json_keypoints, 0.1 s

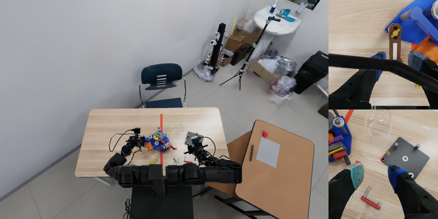R 261 -214 208, 73 24 -64, 32 -95 1, 30. L 309 162 125, 33 -3 -94, -2 -100 3, 30. Camera -172 -30 1359, 53 0 -85, -1 -100 -1
{"right": {"points": [173.0, -242.7, 284.4, 252.6, -190.1, 207.3, 268.6, -237.5, 207.7]}, "left": {"points": [269.8, 166.2, 238.9, 308.4, 137.4, 126.1, 309.5, 187.5, 124.8]}}

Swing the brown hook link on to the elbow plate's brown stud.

{"right": {"points": [173.2, -242.6, 284.4, 252.7, -189.8, 207.4, 268.9, -237.8, 207.9]}, "left": {"points": [239.6, 181.5, 231.5, 293.9, 163.6, 125.5, 295.8, 183.5, 125.0]}}
